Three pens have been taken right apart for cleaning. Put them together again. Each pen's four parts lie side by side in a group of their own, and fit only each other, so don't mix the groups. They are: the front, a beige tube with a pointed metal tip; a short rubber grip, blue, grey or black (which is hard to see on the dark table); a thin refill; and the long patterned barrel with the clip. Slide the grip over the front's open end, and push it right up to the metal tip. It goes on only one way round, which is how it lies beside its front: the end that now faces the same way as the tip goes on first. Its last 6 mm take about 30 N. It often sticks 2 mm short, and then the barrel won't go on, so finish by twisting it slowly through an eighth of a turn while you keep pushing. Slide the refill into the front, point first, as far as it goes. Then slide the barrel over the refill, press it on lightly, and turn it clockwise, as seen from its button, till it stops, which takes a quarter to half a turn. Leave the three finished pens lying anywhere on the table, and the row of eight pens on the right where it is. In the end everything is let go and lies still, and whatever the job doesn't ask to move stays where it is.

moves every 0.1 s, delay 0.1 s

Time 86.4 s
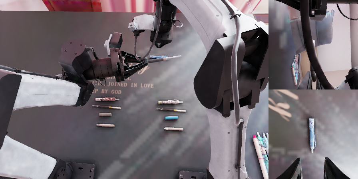C565 R519614348500599514511486598029 L508596317599501517503401487009

R495525502493500502500
R495518501495500502500
R496515499495500502500
R496513497495499502500
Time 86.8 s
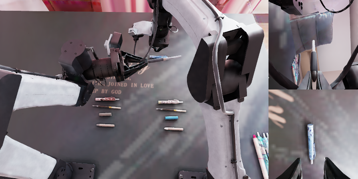C565 R519622351500599511511489599029 L508596317599501517503401488009

R497513497495499502500
R497513496494499502500
R497512496494499502500
R497511496494499502500
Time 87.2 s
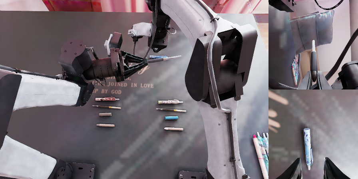C565 R518625353500599512511488599029 L508596317599501517503401488009

R497511494494499502500
R498509493494499502500
R498507491494499502500
R499505491494499502500
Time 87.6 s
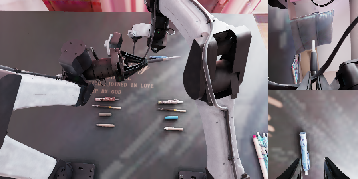C565 R518627355500599512511488599029 L508596317599501517503401488009

R499504490494499502500
R499504490494499502500
R499504490494499502500
R499504491494499501500
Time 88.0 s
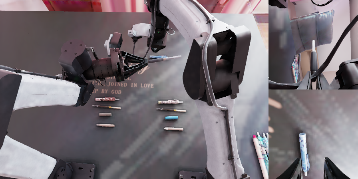C565 R517627355499599512511488599029 L508596317599501517503401488009

R500503491495499501500
R500502492496499500500
R501500494
R501500496
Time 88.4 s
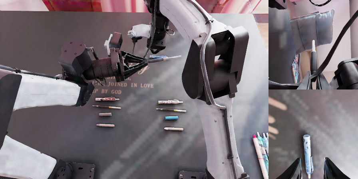C565 R517628353498600508512492599029 L508596317599501517503401488009

hold
hold
hold
hold
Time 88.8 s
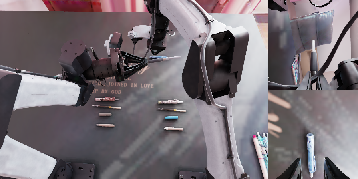C565 R517628352498600507511494599029 L508596317599501517503401488009

R501505500498500499500
R502510500495500498500
R503518500493500498500
R504522497493500497500
R505519493493500497500
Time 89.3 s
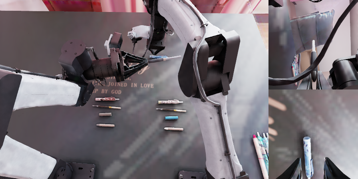C565 R517631354499600504511496599029 L508596317599501517503401488009

R503513495496500498500
R501510498
R501510500
R501511500
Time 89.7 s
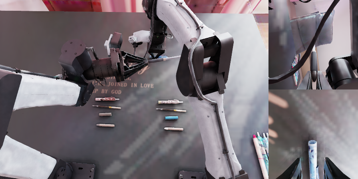C565 R518636352500600499511501599029 L508596317599501517503401488009

R500509502
R500507504
R500507504
R500504504
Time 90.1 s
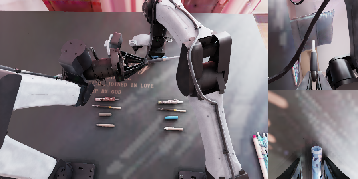C565 R518639351501600497511503599029 L508596317599501517503401488009

R500504504
R500504504
R500504504
R500504503
R500504503
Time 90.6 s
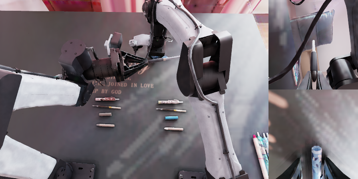C565 R518639351501600497511502599029 L508596317599501517503401488009

R500504503
R500504502
R500504502
R500504502
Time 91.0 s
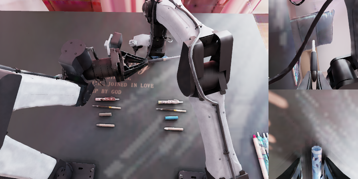C565 R518639351501600498511502599029 L508596317599501517503401488009

R500504502
R500504502
R500504502
R500504502500500500470
R500504502500500500470
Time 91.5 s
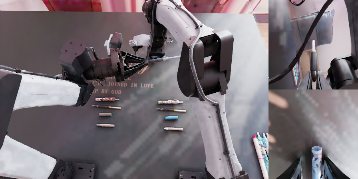C565 R518639352500600499511501599020 L508596317599501517503401488009

R500503498498500500488
R500503497498500500491
R500503497498500500491
R500503497498500500491
R500496497
R500489497
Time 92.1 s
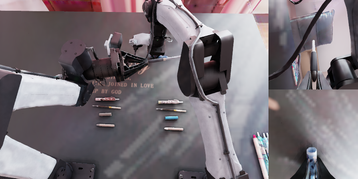C565 R518639353500600501511499599009 L508596317599501517503401488009

R511481498
R522474500
R532465500
R538459501
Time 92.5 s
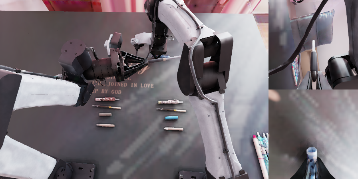C565 R521638353501600498511502599009 L508596317599501517503401488009

R538457499
R526460497
R523456496506497502491
R525456492509497503491
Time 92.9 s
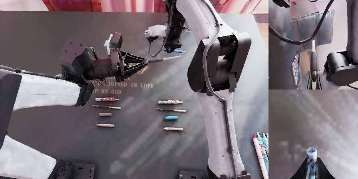C565 R533632354501600497513503599009 L508596317599501517503401488009

R529447493514496504491
R519444507519497505491
R521441513526497506491
R521446508528496507491
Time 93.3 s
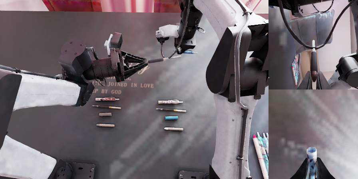C565 R542625349499600500511500599009 L508596317599501517503401488009

R516456503523496506491
R515451509529495507491
R516449511533495507491
R516451505536494507491
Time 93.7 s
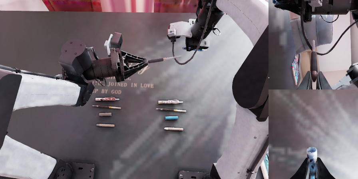C565 R549619346493599515509486599009 L508596317599501517503401488009

R517447506538494506491
R514446511541494505491
R511447511542494505491
R508450509542494504491
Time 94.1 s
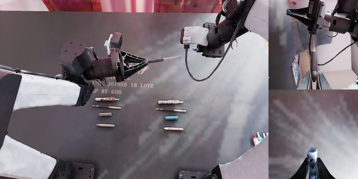C565 R556614341487592538508463593009 L508596317599501517503401488009

R507450508542494503491
R506448508542494502491
R505447508543494501491
R503447506543495500491
